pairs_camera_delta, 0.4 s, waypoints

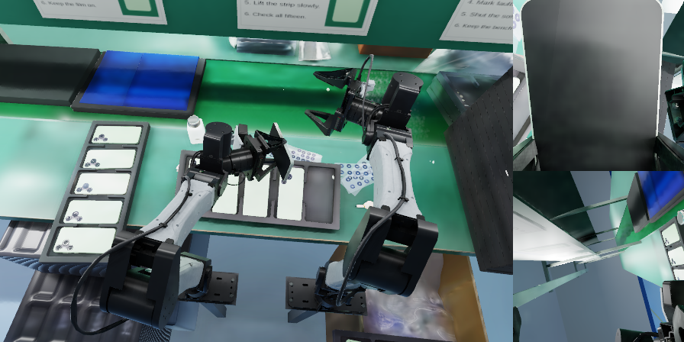R 136 -177 683, -85 -42 31, -8 69 72, 98. L 53 -48 760, 86 -21 46, 21 -69 -70, 70. Camera 832, 1 -51 -86

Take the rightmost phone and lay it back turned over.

R: position x=+15 y=-16 z=-23 rotation rx=+1.3 ry=+1.7 rz=+1.6 grip=+1 | L: position x=+42 y=+30 z=+14 rotation rx=+4.2 ry=-20.1 rz=+8.2 grip=-11
